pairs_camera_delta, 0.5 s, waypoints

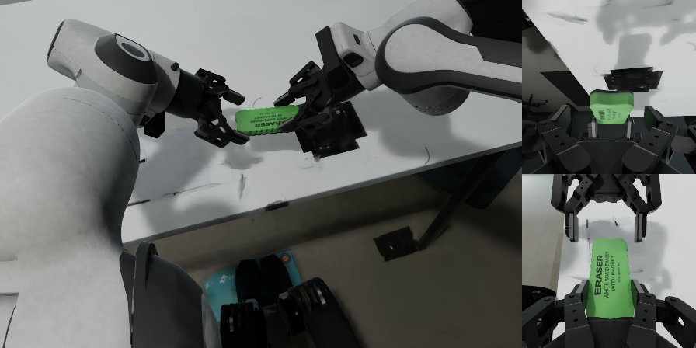R 46 -113 799, -76 42 50, -13 -85 51, 47. L -35 -101 787, 76 26 59, -11 -85 51, 85. Camera 769, 0 -51 -86

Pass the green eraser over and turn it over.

R: grip=-39 | L: position x=+16 y=-5 z=+6 rotation rx=-0.1 ry=-0.5 rz=-1.4 grip=-17
